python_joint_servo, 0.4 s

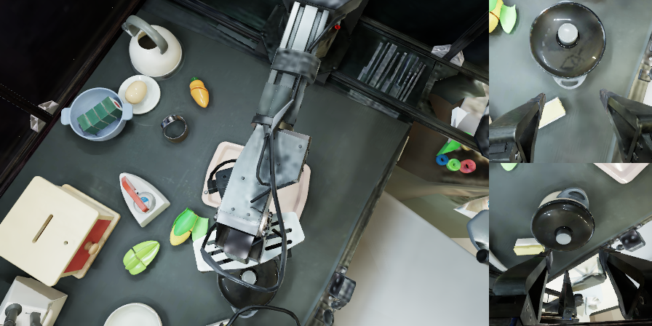R joints 10 22 -15 9 70 145, -130 35 156, -17 17 -97, -71 -70 0, 54. L joints -46 -2 34 39 50 -91, -176 153 104, 18 -50 -85, -93 -36 1, 67. Camera -101 10 698, 11 -20 -97, -87 -49 0
right.servo_j([0.172, 0.388, -0.267, 0.151, 1.225, 2.522])
right.gripper.move(0.054)
left.servo_j([-0.794, -0.027, 0.594, 0.678, 0.869, -1.586])
left.gripper.move(0.067)

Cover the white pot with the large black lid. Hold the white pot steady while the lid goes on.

right.servo_j([0.172, 0.385, -0.257, 0.152, 1.220, 2.520])
right.gripper.move(0.055)
left.gripper.move(0.068)
